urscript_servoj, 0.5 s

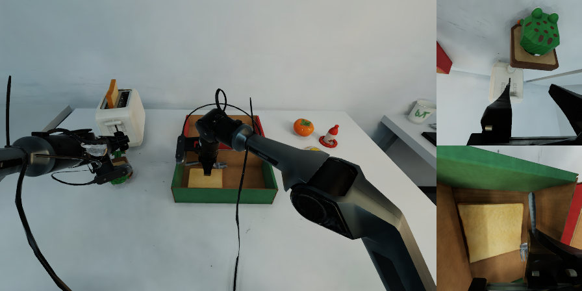R joints 42 138 -125 -10 63 -46, 433 57 54, 34 9 -94, 94 -1 34, 6. L joints -2 92 -52 72 23 86, 419 357 126, 69 35 -64, -47 88 -3, 77. Camera 15 32 512, 73 -2 -68, -1 -100 2
servoj([0.7296, 2.4031, -2.1808, -0.1776, 1.0956, -0.8089]) # right
rq_move(240) # right
servoj([-0.0325, 1.5979, -0.9009, 1.2488, 0.3992, 1.4952]) # left
rq_move(59) # left

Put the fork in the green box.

servoj([0.7307, 2.4222, -2.1357, -0.1838, 1.0251, -0.7918]) # right
rq_move(214) # right
rq_move(56) # left
